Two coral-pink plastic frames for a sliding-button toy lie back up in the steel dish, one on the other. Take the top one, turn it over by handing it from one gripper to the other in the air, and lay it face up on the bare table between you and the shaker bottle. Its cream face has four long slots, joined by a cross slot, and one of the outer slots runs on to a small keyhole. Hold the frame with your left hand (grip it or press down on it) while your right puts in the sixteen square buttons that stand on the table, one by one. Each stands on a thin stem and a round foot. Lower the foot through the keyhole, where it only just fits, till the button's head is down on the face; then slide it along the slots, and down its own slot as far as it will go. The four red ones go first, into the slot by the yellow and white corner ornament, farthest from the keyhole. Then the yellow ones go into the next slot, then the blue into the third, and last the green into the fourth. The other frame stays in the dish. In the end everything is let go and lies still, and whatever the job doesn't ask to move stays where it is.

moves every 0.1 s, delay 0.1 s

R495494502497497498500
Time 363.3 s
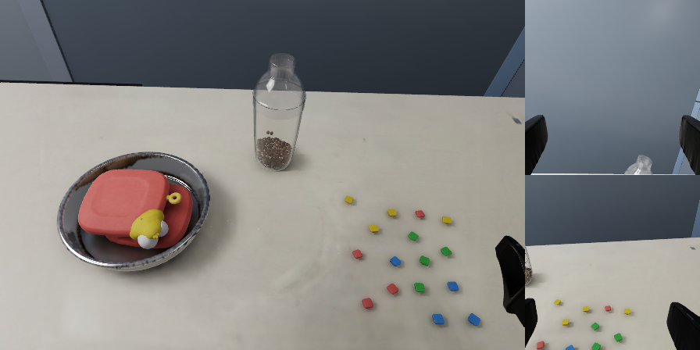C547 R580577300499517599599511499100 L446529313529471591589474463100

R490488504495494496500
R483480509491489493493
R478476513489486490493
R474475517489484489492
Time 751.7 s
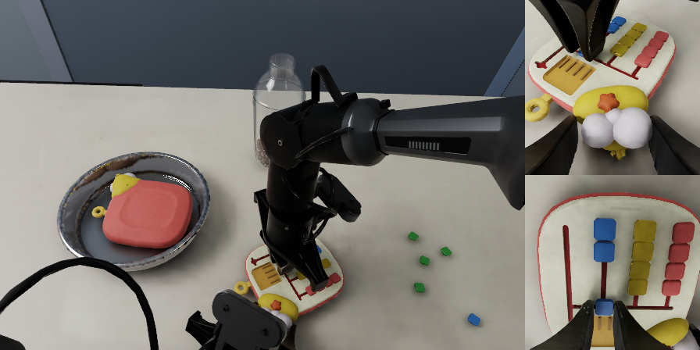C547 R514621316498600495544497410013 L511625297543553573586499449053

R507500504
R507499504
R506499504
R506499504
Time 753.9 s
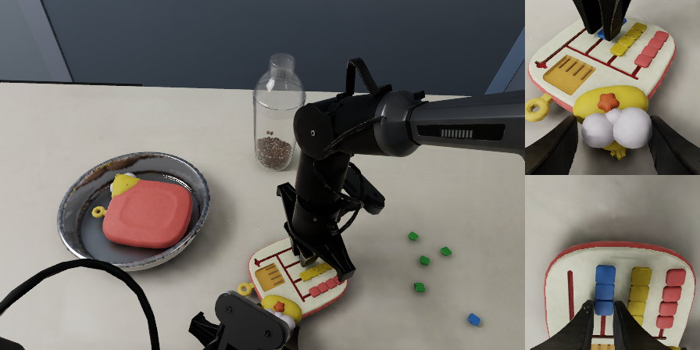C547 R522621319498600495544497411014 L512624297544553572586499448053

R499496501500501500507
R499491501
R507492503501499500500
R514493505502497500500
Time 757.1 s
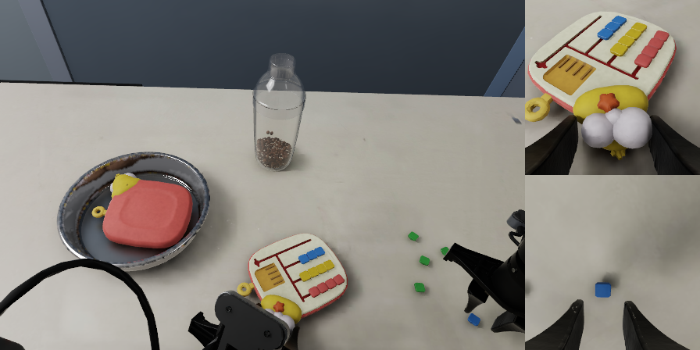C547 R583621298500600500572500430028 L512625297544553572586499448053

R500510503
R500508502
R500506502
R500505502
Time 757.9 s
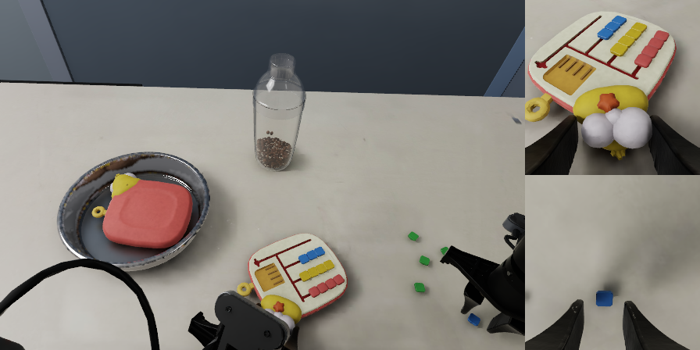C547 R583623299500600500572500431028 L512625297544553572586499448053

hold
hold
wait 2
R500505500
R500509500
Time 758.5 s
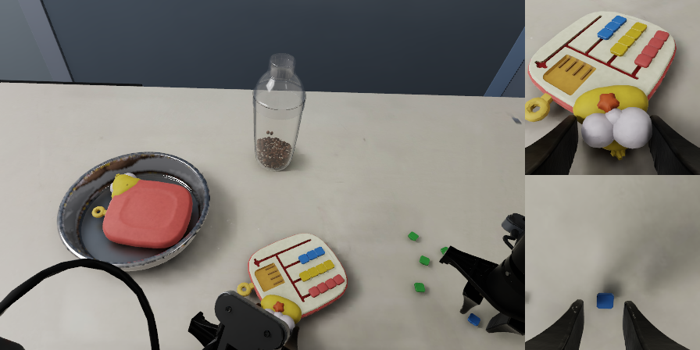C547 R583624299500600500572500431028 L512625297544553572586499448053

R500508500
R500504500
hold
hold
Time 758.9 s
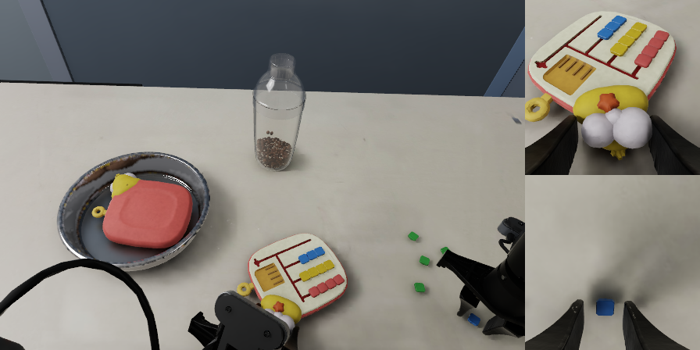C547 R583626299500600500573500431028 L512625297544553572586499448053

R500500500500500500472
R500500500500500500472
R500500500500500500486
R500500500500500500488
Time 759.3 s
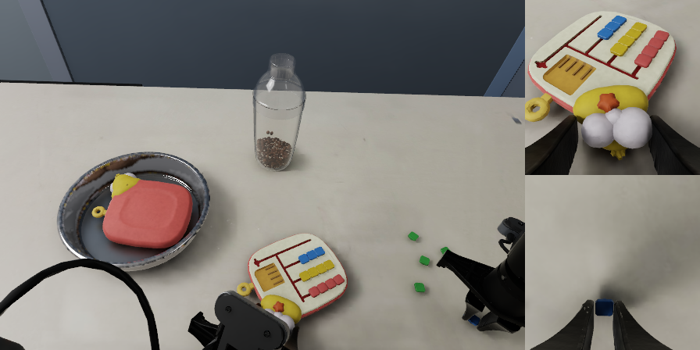C547 R583626299500600500573500431012 L512625297544553572586499448053

R500500500500500500488
R500500500500500500488
R493491508500501501490
R486482516500502502490
R477482524501503502490
R470486525501504503490
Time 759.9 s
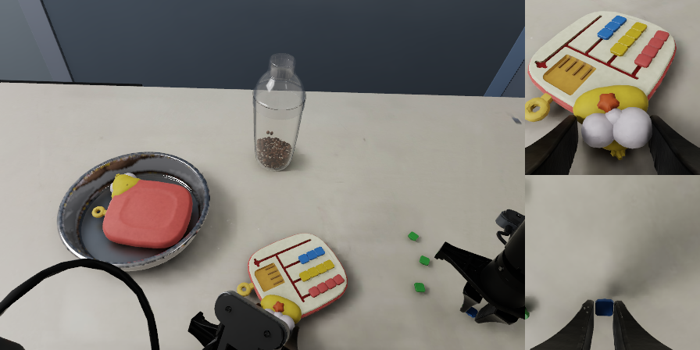C547 R580623303500600502572501431013 L512625297544553572586499448053

R467491525500505503490
R467493525500505504490
R465493522500505504490
R464493519500505504490
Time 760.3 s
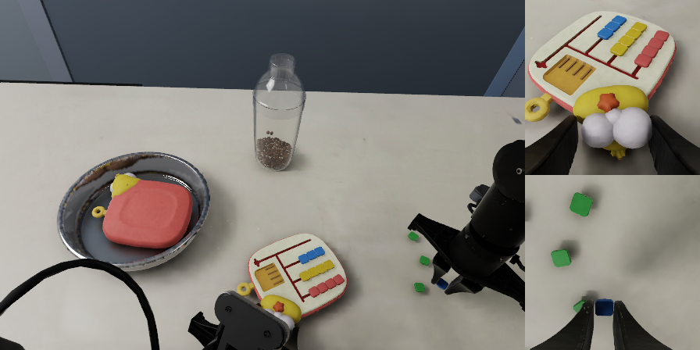C547 R571621312497600503569504428013 L512625297544553572586499448053

R463493517500505503490
R463493517500505503490
R459493515500505504490
R456492514500506504490
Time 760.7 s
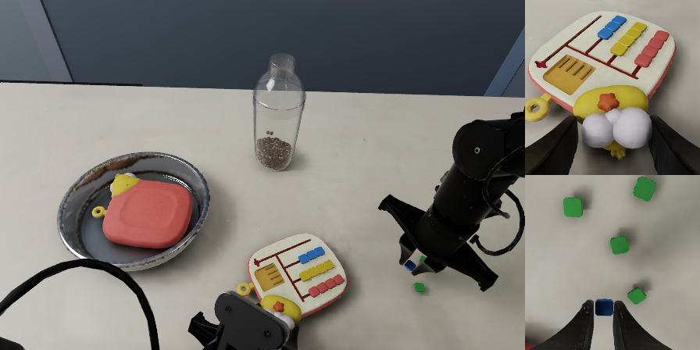C547 R561620317495600504566507425013 L512625297544553572586499448053

R453492513500506504490
R466493508500505503490
R465493505500505504490
R462493504500505504490
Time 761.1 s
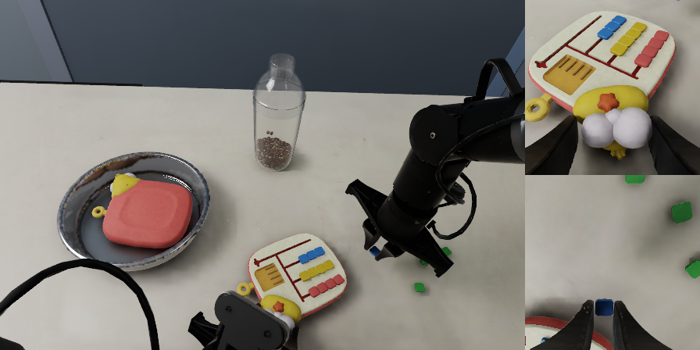C547 R548618322492599506561510421013 L512625297544553572586499448053

R457492505500505504490
R454493503500506504490
R453494502500506505490
R460495500500505504490
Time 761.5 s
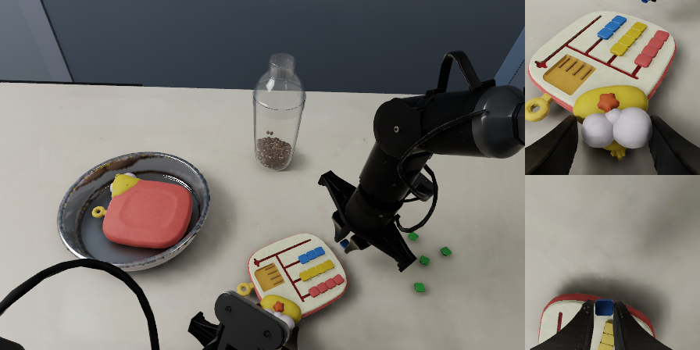C547 R535617324489599508556513418013 L512625297544553572586499448053

R459496498500506505490
R456497497501506505490
R464497498501505504490
R463497497501505504490
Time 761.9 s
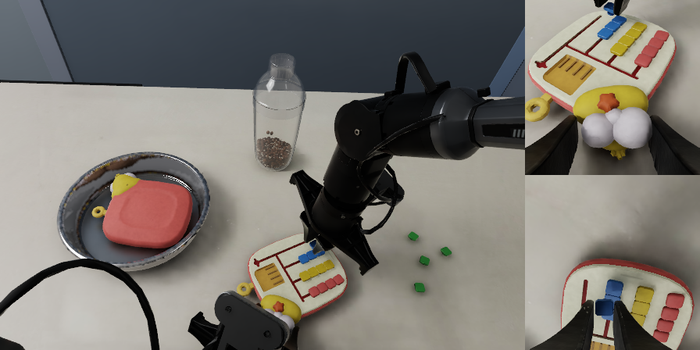C547 R525617322487599508552514415013 L512625297544553572586499448053

R464497497501506505490
R469497497501505505490
R471497497501505505490
R473497497501504504490
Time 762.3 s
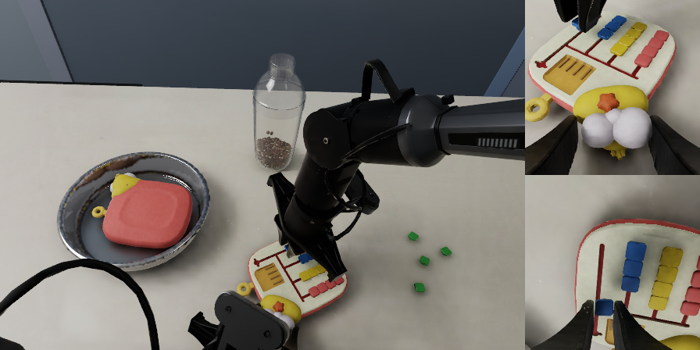C547 R515618321485598510546516413013 L512625297544553572586499448053

R474497497502504504490
R477496497502503504490
R481497498501502503490
R483498498
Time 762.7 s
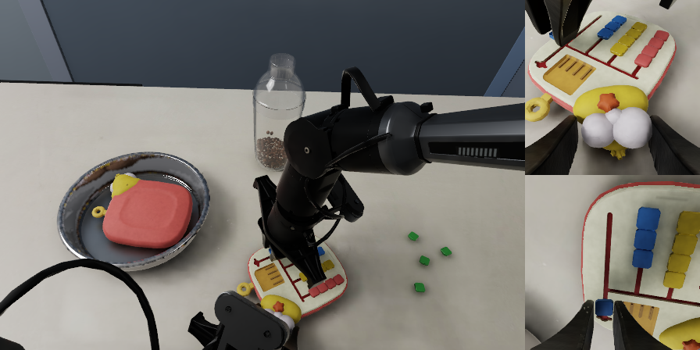C547 R510618320483598512543518411013 L512625297544553572586499448053

R484499498
R485499498
R485499498
R486498498
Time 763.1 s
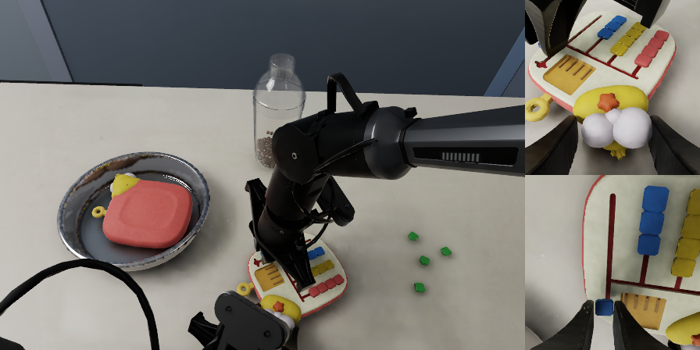C547 R507620319483598511542517411013 L512625297544553572586499448053

R488497499
R491496500
R492495501
R493495501
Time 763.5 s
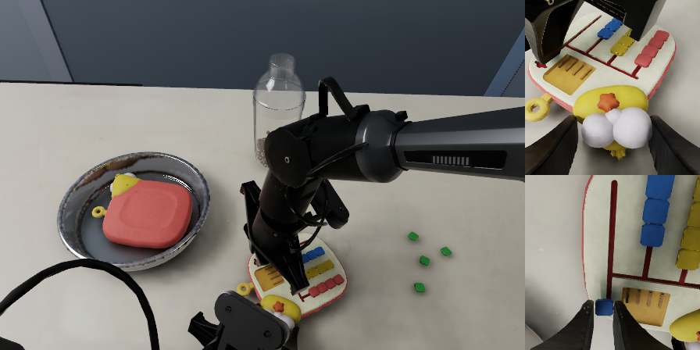C547 R506620319483598511542518411013 L512625297544553572586499448053

R493495501
R493496500
R495497500
R497498499
R498499500
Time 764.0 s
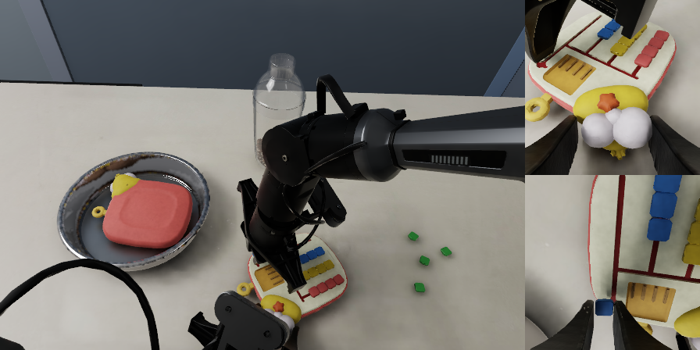C547 R504619319482598512542519411013 L512625297544553572586499448053

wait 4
L500499500
L500498500498500501490
L500497500498500502490
L500496499497500502490
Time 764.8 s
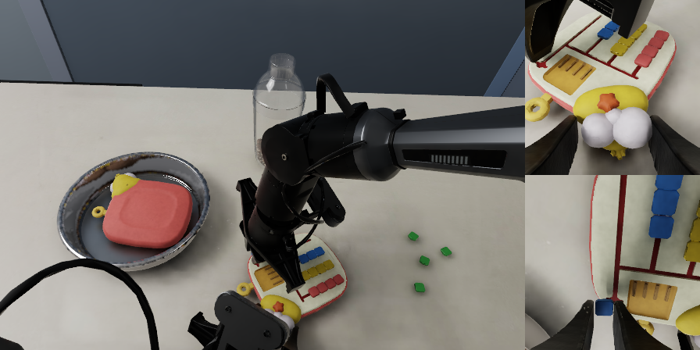C547 R504619319482598512542519411013 L511625297544554572586499448053

L501496500
L502496500
L503496501
L503497501
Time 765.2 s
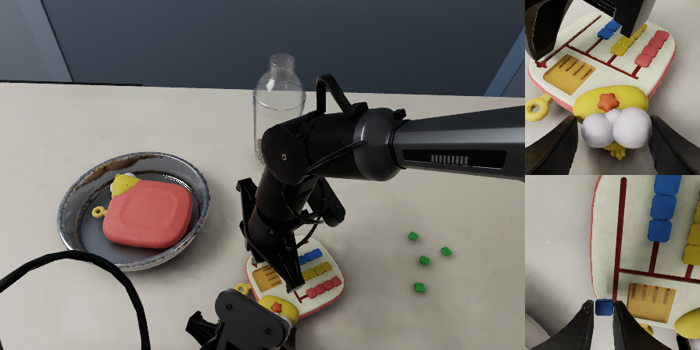C547 R504619319482598512542519411013 L511624297543556571586500448053

L503497501
L503497501
L503497501
L503497501
L503498500
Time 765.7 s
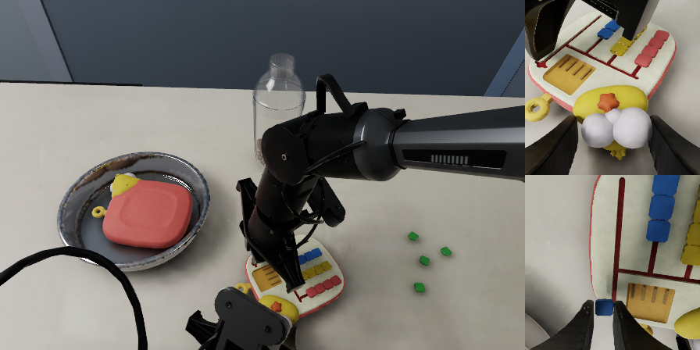C547 R504619319482598512542519411013 L511624297543556571586499449053

L503498500
L502498500
L502498500
L502498500
L502499500
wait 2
R499500498
R497501496
R497502495
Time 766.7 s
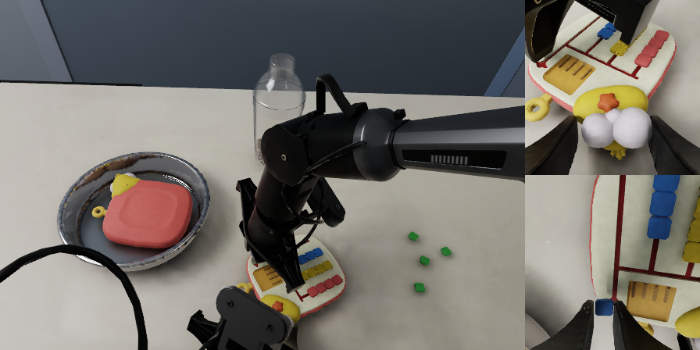C547 R504619319482598512542519411013 L511624297543557571586499449053

R497503496
R499504498
R501505498
R503506498
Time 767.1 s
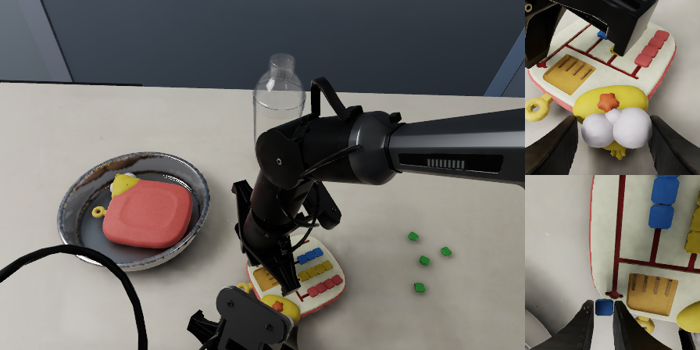C547 R502619318481597512542519411013 L511624297543557571586499449053

R503506497
R505506496
R506505494
R507504493
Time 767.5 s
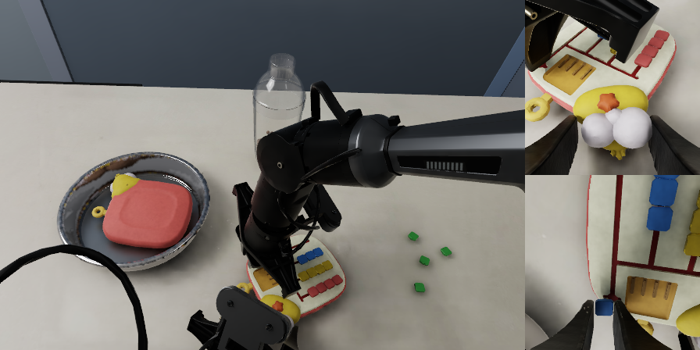C547 R503621318482598512542519411013 L511624297543557571586499449053

R507502494
R508502493
R508503493
R506503494
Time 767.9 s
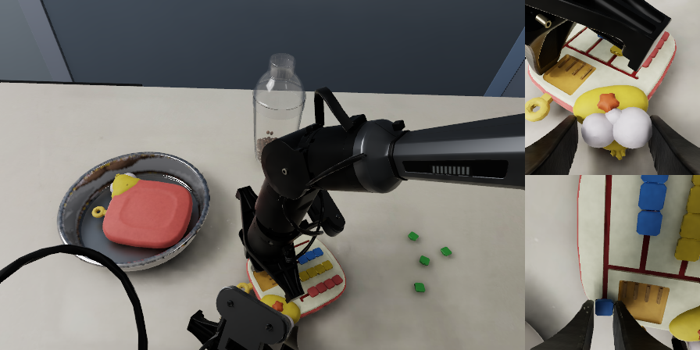C547 R504621317481597513542520411013 L511624297543557571586499449053

R505504495
R504504496494500494490
R504504496489499489490
R504503498485499485490
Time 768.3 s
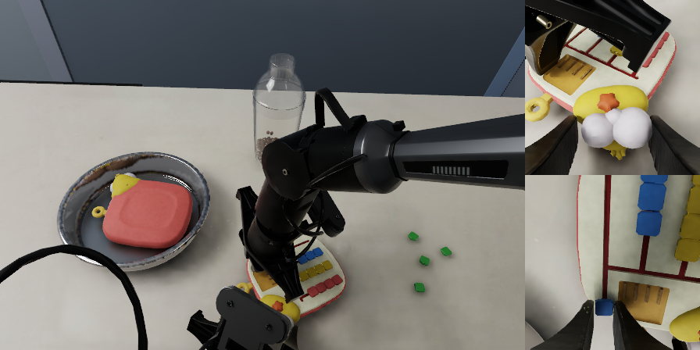C547 R504621317484598510542516411013 L511624297542557571586499449053

R504503498484499483490
R506503500489500488490
R508502501494500493490
R511502502498500496490
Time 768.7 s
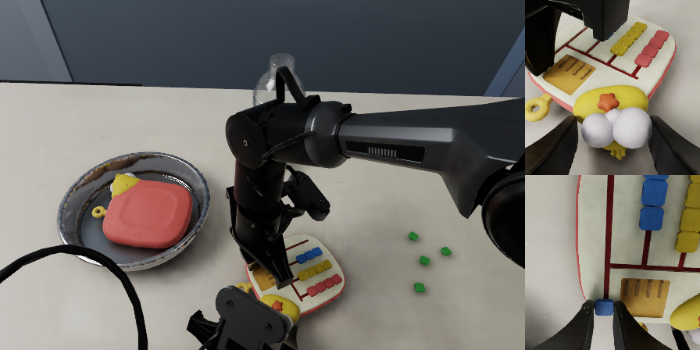C547 R503622317496600497544499410013 L511624297542557571586499449053

R511502502499500497490
R510502502499500497490
R510502502499500497490
R510502502499500497490
R510502502
R509502502
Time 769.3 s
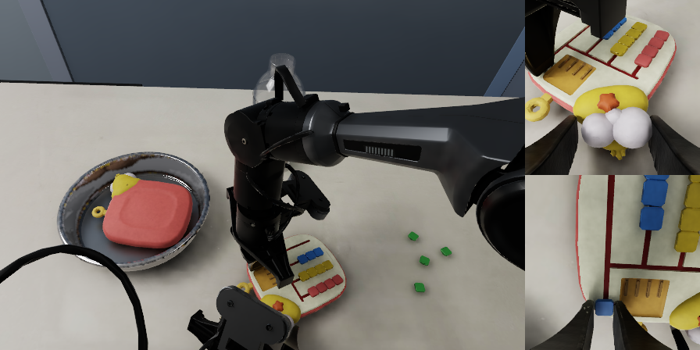C547 R504622318497600496544498410013 L511624297543556571586499449053

R508502501
R505501500
R503501500
R502501500
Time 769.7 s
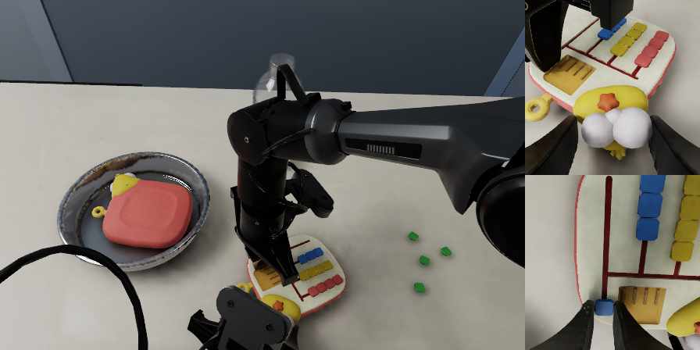C547 R505622318498600496544497410013 L511624297543556571586499449053

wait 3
R503500501
R505499503
R509499505
R511499506
R512499505
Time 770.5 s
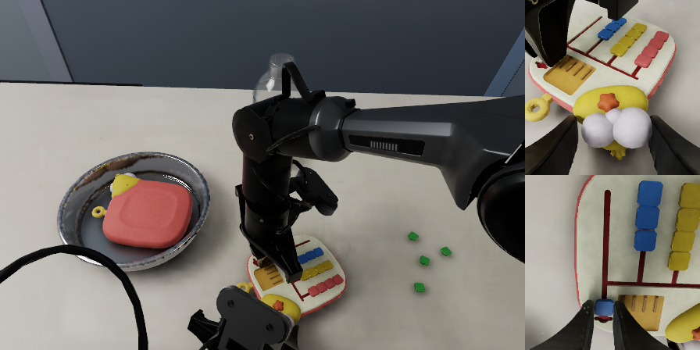C547 R507622319499600496543496410013 L511624297543556571586499449053

R512499504
R511499502
R510499502
R509499501
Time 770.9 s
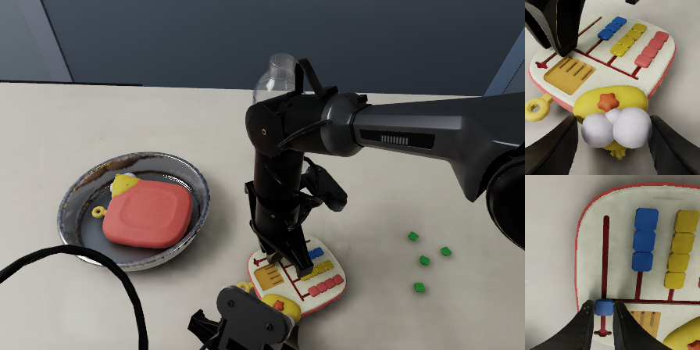C547 R511622321499600495543496410013 L512624297543556571586499449053

R508499500
R507499500
R507499500
R504499498
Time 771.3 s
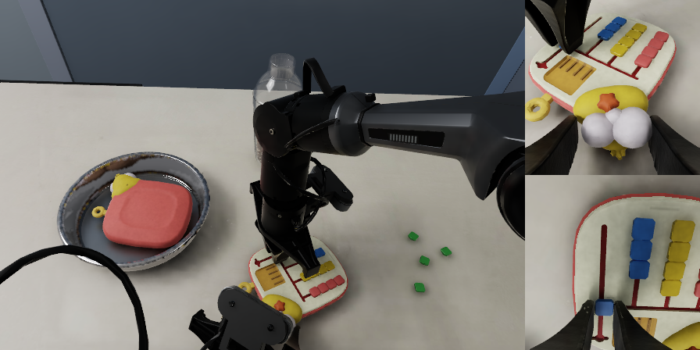C547 R512622321499600495544496410013 L512624297543556571586499448053

R502499496
R500499494 L498500500
R499499492 L498500500
R497499491 L498500500
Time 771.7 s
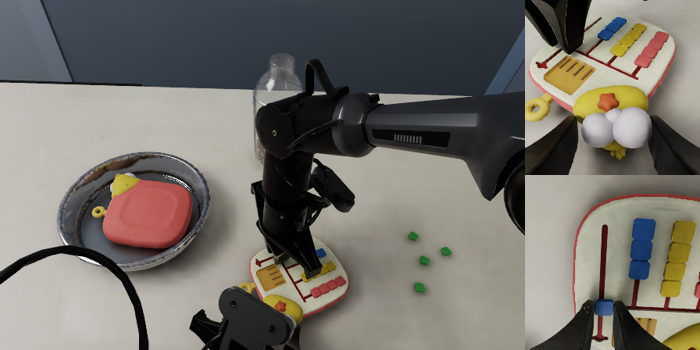C547 R513622321498600496544497410013 L512624297544556570585499448053

R496499490 L498500500
R497499491 L498500500
R497499492
R497499492
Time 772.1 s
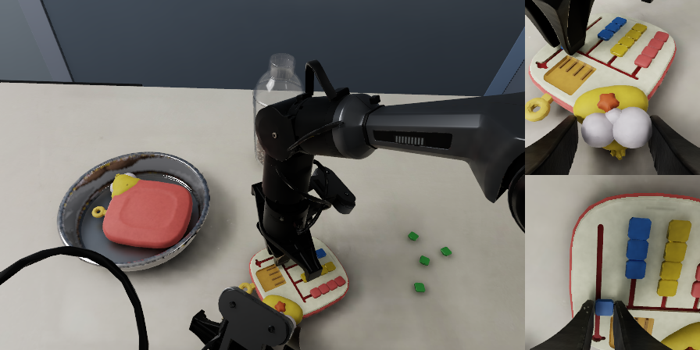C547 R513622320499600496543497410013 L512624297543556570585499448053

R497499493
R497499493
R496499495
R497499498
